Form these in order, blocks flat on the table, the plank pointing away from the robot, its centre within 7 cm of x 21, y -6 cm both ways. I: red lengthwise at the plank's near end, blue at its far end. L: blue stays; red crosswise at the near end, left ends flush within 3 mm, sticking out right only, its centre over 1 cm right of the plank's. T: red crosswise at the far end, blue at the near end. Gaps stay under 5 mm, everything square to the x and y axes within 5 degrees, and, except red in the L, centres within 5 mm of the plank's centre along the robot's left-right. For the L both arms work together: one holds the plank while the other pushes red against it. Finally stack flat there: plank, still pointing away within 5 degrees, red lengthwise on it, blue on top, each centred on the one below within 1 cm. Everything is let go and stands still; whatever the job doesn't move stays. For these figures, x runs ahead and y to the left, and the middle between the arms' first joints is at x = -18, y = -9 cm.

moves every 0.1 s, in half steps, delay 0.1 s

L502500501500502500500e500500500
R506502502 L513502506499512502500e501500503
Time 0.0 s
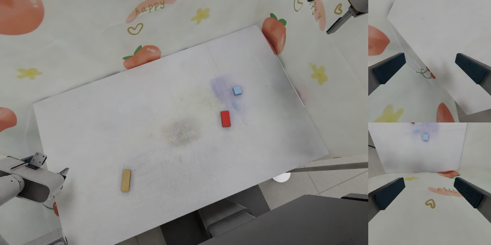C577 R591630346500600500465500594094e597529282 L400679253485595528591525467094e401656192

R506502502 L520502509498522506500e501496507
L526502511495530507500e500494509
L531502513494538508500e500492511
L539502517495546511500e500492511
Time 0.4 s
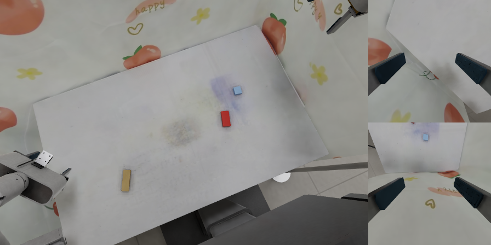C577 R591630346500600500465500594094e597529282 L403679255485595529583528451094e401655193

L545504517493554512500e499490513
L550506515493560512500e498488514
L555508513492564514500e498488514
L556512511489568515500e499486517
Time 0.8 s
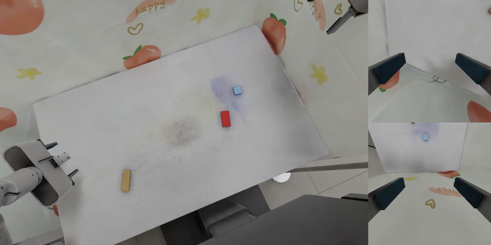C577 R591630346500600500465500594094e597529282 L412680259488595530552531420094e400652195

L560514508489570515500e499486517
L562516503489572515500e499486517
L563518497487576514500e499486517
L562522492487576514500e499486517
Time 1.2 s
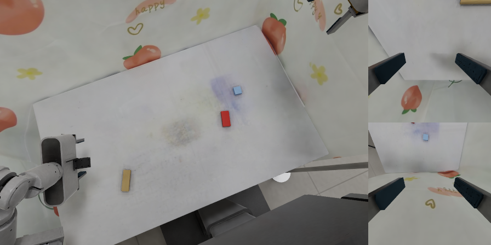C577 R591630346500600500465500594094e597529282 L424683260492596527498527404094e399649198

L560524487486576512500e499486517
L558524482486574512500e499486517
L558524477487572510500e501486518
L553526473485572509500e502486516
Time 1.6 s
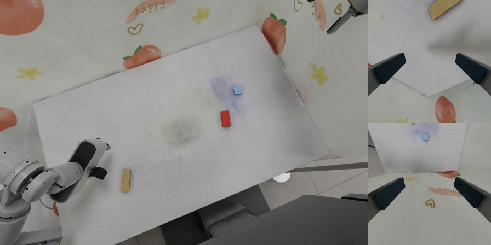C577 R591630346500600500465500594094e597529282 L435688258496598522449516416094e399646201

L548526470486568507500e502486516
L544526469487564505500e501488513
L538526467487560505500e503488514
L532522466488554503500e503490514
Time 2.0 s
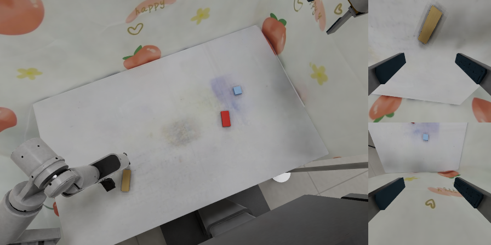C577 R591630346500600500465500594094e597529282 L446694251499599512410504457094e398643205

L529520469488548502500e503490512
L525518472488542502500e503492512
L520514474491534500500e504494511
L517512477493528501500e503496508
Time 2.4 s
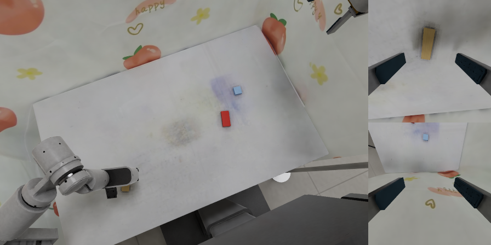C577 R591630346500600500465500594094e597529282 L450698245500600504400500490094e398641207

L514508482494520499500e503496508
L510504491496512498500e502498505
L506502496e503500503
L505500498
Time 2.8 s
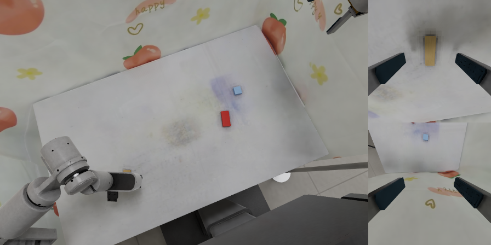C577 R591630346500600500465500594094e597529282 L452700242500600501400500502094e398640207

L505500498
L505500498
L503500497
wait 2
L501512498500500500460
L501522498500500500460
L499526497500502500461
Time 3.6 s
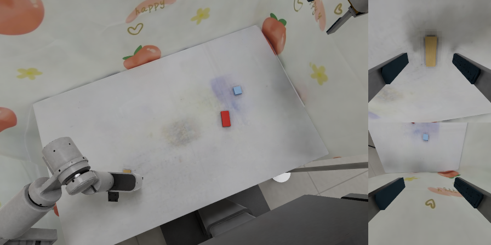C577 R591630346500600500465500594094e597529282 L453701242500600501400500503077e398640207

L498528499500502500474
L498528499500500500488
L500526500
L500518500
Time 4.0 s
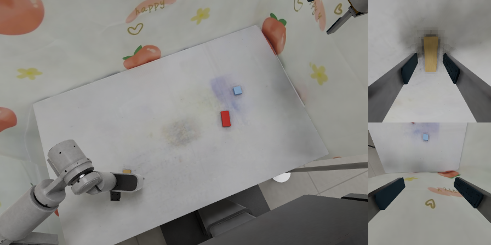C577 R591630346500600500465500594094e597529282 L453707242500600501400500504047e399643205

L501512498
L498506499500500500470
L500502500500500500470
L500500500500500500481e507508499
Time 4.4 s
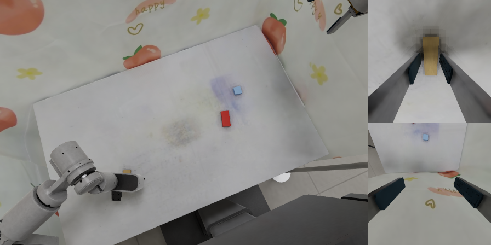C577 R591630346500600500465500594094e597529282 L452709242500600501400500504030e399644204

L500500500500500500492
L500500500500500500492
L500500500500500500492
L500488500
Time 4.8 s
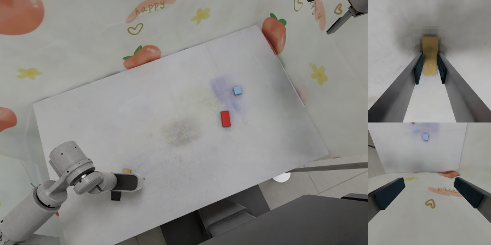C577 R591630346500600500465500594094e597529282 L452709242500600501400500504024e399644203

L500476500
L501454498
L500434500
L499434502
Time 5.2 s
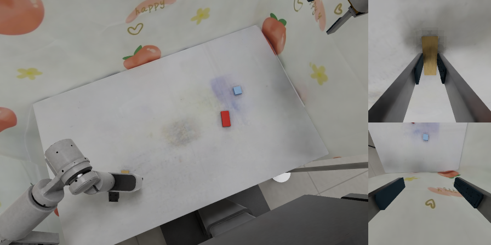C577 R591630346500600500465500594094e597529282 L452703241500600500400500503021e399642206

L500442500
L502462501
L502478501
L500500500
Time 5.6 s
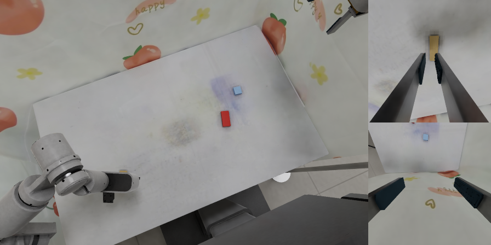C577 R591630346500600500465500594094e597529282 L452692242499600500400499503017e399637210

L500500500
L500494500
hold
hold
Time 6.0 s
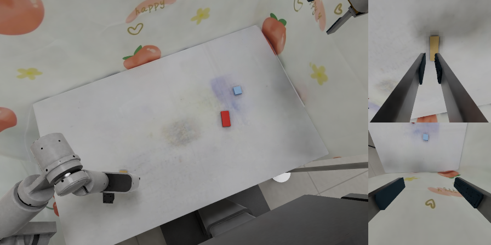C577 R591630346500600500465500594094e597529282 L452691241500600500400500503016e399638210

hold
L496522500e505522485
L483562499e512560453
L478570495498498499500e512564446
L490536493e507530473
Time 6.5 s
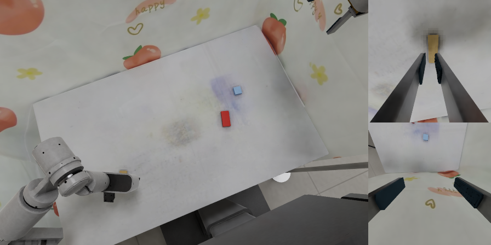C577 R591630346500600500465500594094e597529282 L450699241500600501400500505016e400643206

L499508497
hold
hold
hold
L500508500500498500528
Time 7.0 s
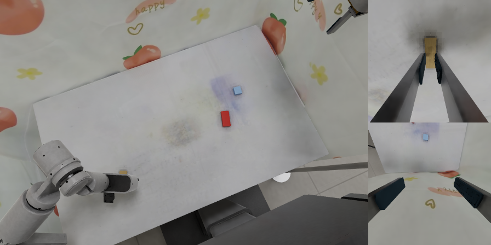C577 R591630346500600500465500594094e597529282 L449702241500600500400500504016e401647202

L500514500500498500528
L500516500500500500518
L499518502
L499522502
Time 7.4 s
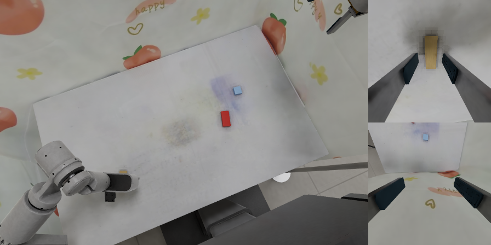C577 R591630346500600500465500594094e597529282 L449704241500600500400500503044e401648201

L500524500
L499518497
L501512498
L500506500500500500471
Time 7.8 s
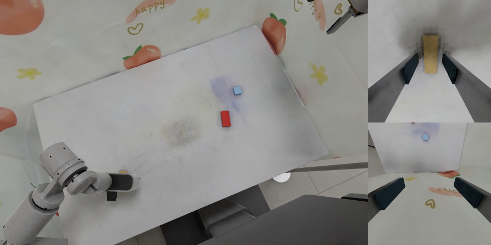C577 R591630346500600500465500594094e597529282 L449708241500600500400500503044e401649200

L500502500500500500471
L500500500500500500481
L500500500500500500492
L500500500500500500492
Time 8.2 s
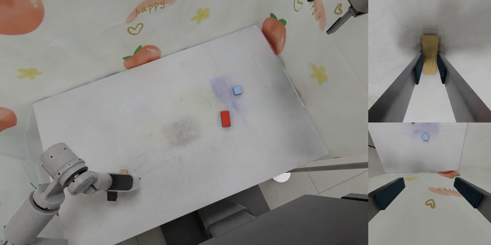C577 R591630346500600500465500594094e597529282 L449709241500600500400500503024e401649199

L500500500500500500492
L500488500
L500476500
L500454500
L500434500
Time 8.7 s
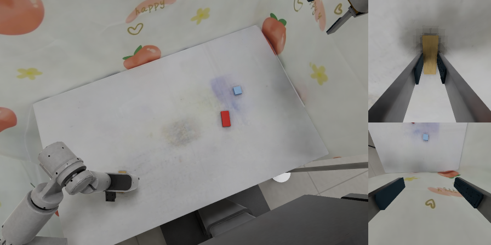C577 R591630346500600500465500594094e597529282 L448706241500600499400500502024e401648201

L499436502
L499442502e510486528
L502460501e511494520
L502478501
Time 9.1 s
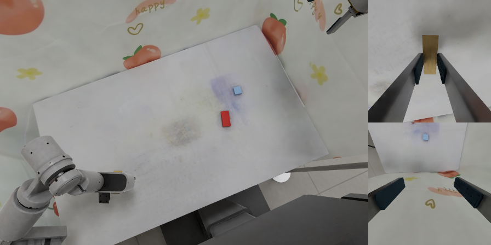C577 R591630346500600500465500594094e597529282 L448693241500600500400500502024e401645206

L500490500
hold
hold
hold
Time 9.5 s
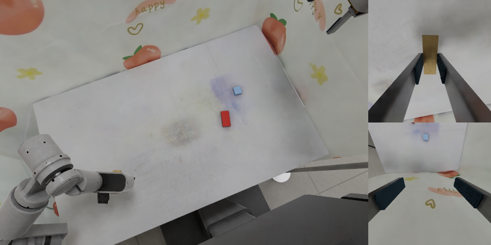C577 R591630346500600500465500594094e597529282 L449691241500600499400500502024e402644207

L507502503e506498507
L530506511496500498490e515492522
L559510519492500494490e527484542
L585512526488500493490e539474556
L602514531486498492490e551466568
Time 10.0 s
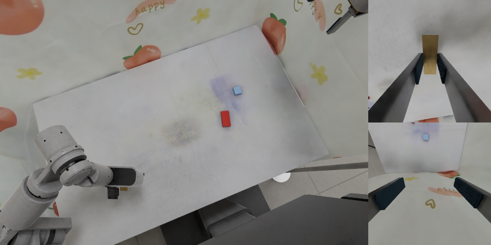C577 R591630346500600500465500594094e597529282 L458692244503600496400503502024e407641214

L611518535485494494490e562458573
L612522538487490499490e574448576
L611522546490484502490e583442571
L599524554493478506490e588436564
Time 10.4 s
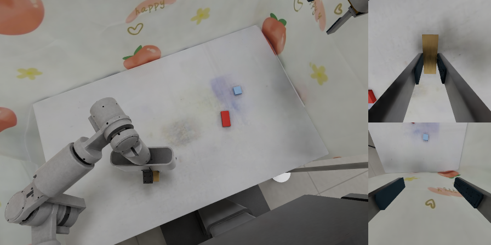C577 R591630346500600500465500594094e597529282 L482697252507599485400506494024e421631229

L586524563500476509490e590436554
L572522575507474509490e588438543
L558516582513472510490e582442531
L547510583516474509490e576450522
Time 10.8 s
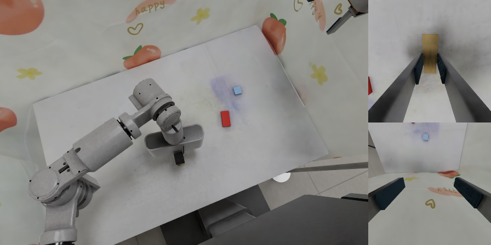C577 R591630346500600500465500594094e597529282 L499702267503599488403500475024e439619240

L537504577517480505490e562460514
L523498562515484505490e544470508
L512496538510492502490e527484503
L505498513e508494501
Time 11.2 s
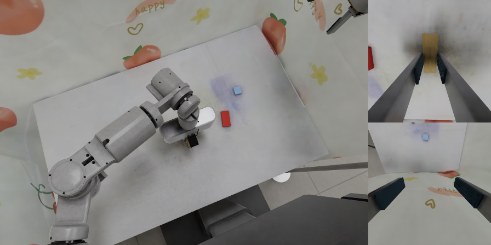C577 R591630346500600500465500594094e597529282 L506703281500600499408500461024e451611243

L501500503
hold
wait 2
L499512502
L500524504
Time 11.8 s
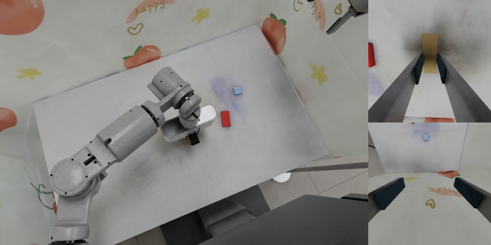C577 R591630346500600500465500594094e597529282 L506703283500600500408500460024e452610243

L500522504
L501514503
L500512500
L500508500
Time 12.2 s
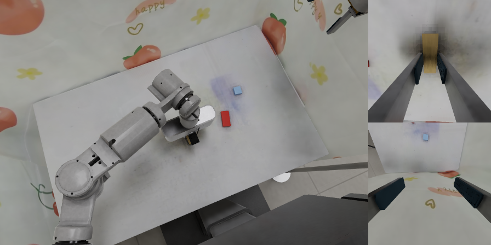C577 R591630346500600500465500594094e597529282 L506707284500600500408500460024e453612243

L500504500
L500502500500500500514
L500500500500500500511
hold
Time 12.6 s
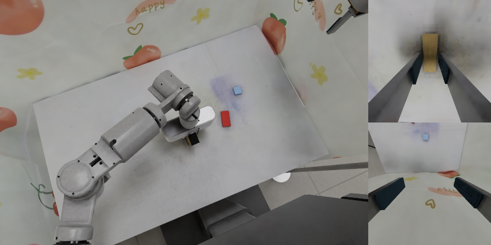C577 R591630346500600500465500594094e597529282 L506708283500600500408500460030e454613243

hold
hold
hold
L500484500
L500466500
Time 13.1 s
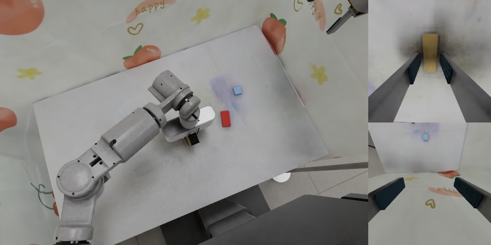C577 R591630346500600500465500594094e597529282 L506707284500600500408500460035e452612243

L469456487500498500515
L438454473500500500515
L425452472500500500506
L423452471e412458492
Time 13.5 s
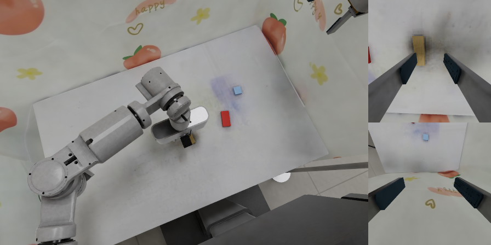C577 R591630346500600500465500594094e597529282 L498698279500600500408500460050e442607243

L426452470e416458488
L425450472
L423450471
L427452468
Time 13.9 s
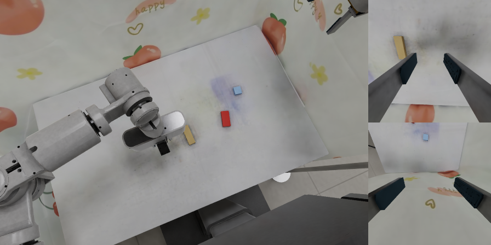C577 R591630346500600500465500594094e597529282 L482688273500600500408500460050e423599240

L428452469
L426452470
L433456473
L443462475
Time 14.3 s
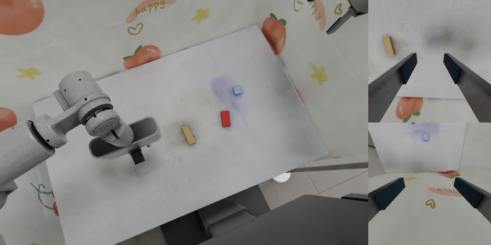C577 R591630346500600500465500594094e597529282 L467678266500600500409500459050e408594233

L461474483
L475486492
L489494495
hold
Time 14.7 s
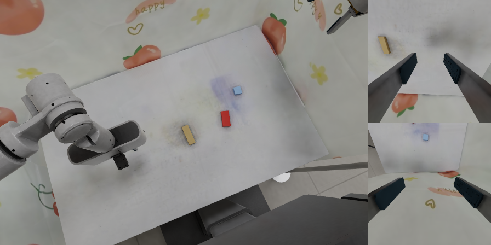C577 R591630346500600500465500594094e597529282 L460673263500600500409500459050e401591228

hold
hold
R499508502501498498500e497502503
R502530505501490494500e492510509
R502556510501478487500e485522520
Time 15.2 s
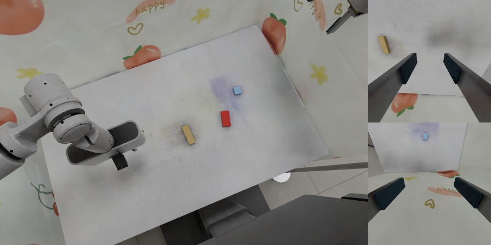C577 R591631347501600500463500593094e597530282 L459673263500600500409500459050e401591228

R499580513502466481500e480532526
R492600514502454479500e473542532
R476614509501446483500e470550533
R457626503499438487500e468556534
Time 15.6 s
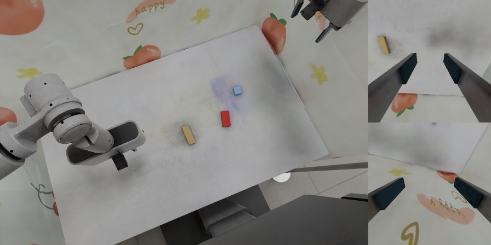C577 R591646350513599504443504582094e593535287 L459673263500600500409500459050e401591228

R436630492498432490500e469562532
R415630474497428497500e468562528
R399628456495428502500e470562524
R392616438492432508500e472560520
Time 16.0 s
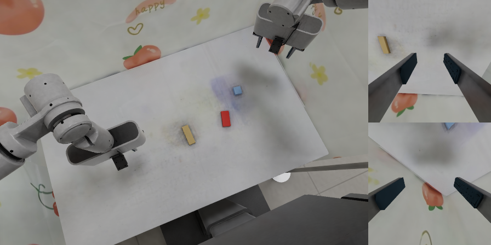C577 R574677347515598512408510537094e586549294 L459673263500600500409500459050e401591228

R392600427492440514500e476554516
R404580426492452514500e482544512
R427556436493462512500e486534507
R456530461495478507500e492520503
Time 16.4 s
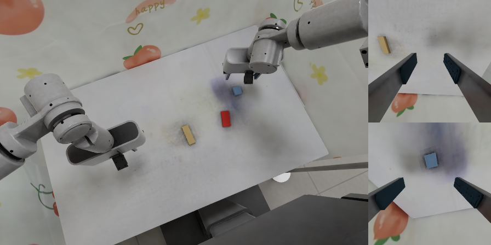C577 R552697332501600510400502496094e581560298 L459673263500600500409500459050e401591228

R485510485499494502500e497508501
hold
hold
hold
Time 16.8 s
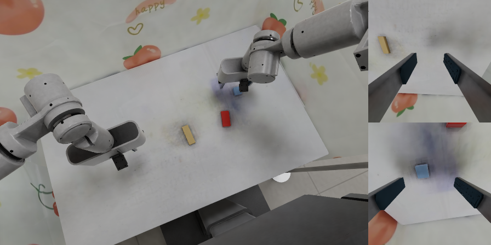C577 R549700328499600508401500489094e580562298 L459673263500600500409500459050e401591228

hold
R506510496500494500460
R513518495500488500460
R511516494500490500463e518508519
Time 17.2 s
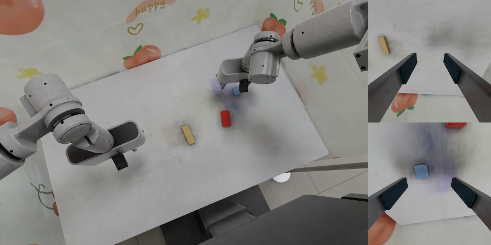C577 R549701328498600509401500486076e580563298 L459673263500600500409500459050e401591228

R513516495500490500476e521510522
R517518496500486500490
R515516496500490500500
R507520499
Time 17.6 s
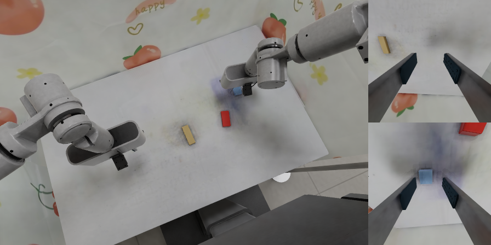C577 R552704327498600508402500478049e583564301 L459673263500600500409500459050e401591228

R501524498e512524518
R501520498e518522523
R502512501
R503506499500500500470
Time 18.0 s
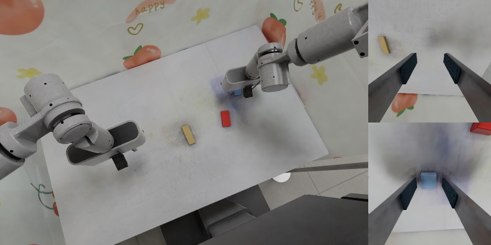C577 R553709327498600509403500476047e584568304 L459673263500600500409500459050e401591228

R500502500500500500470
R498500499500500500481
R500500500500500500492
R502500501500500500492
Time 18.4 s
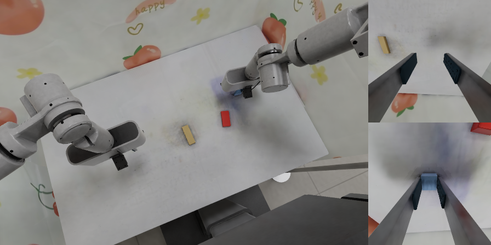C577 R553709326498600508403500476026e584568304 L459673263500600500409500459050e401591228

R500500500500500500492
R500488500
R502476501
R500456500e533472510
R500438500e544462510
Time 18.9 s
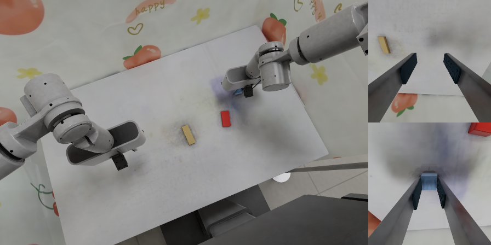C577 R553706326498600508403500476026e586566304 L459673263500600500409500459050e401591228

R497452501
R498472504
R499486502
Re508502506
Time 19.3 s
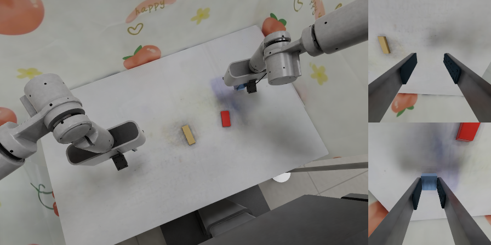C577 R553698327498600509403500476026e591561305 L459673263500600500409500459050e401591228

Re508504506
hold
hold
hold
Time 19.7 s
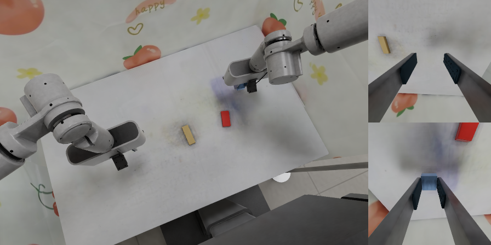C577 R553697327498600509403500476026e592561306 L459673263500600500409500459050e401591228

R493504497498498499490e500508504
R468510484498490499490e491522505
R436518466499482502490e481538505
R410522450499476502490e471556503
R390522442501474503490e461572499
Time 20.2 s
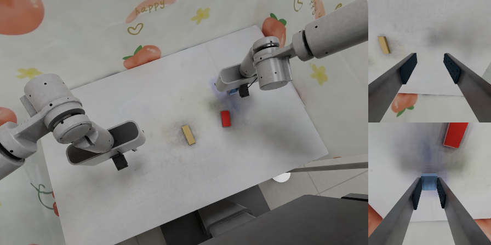C577 R543699322497600508406499467026e589567306 L459673263500600500409500459050e401591228

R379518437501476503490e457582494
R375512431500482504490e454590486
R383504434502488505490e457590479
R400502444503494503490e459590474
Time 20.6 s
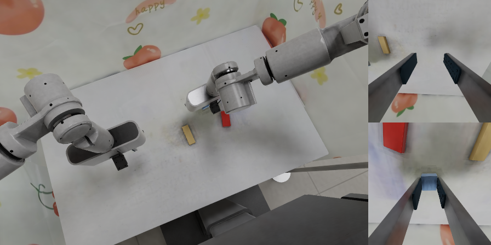C577 R517702308493599508412498452026e580585304 L459673263500600500409500459050e401591228

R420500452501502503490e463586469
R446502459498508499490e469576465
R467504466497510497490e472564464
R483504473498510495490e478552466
